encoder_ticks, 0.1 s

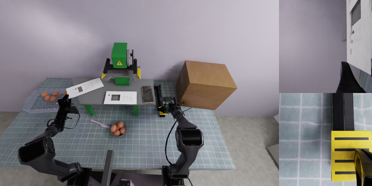R joints 0 99 -62 7 27 -6, 416 -289 85, 47 1 -88, 2 -100 -1, 0. L joints 25 90 -40 28 -53 73, 431 424 206, 100 8 2, 2 1 -100, 33. Camera -69 -65 893, 63 -2 -78, 0 -100 3
2046,3170,1347,2130,2355,1976,0,2330,3070,1589,2371,1440,2884,33

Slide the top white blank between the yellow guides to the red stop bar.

2046,3170,1347,2130,2355,1976,0,2330,3082,1580,2366,1449,2886,33
